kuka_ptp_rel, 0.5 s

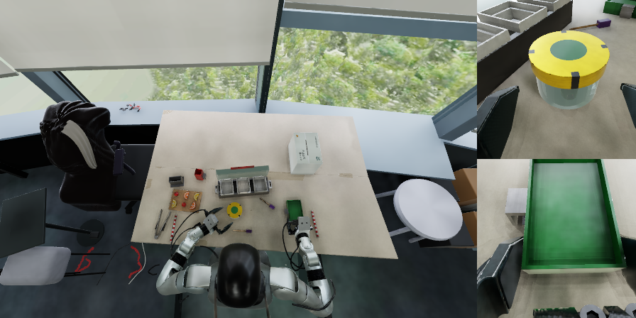R joints 21 -49 -8 -28 53 29 -7, 240 -259 17, 81 7 -59, 7 -100 -2, 71. L joints 7 49 -14 -23 -32 4 -25, 238 73 48, 57 -78 -25, -80 -60 1, 81. Camera 62 0 1050, 43 2 -90, 3 -100 -1

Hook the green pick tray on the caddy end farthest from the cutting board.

R: PTP_REL {A1 -0.05, A2 -0.21, A3 -0.49, A4 -0.86, A5 0.71, A6 0.91, A7 -0.77}
R: GRIP(57.1)
L: GRIP(81.4)
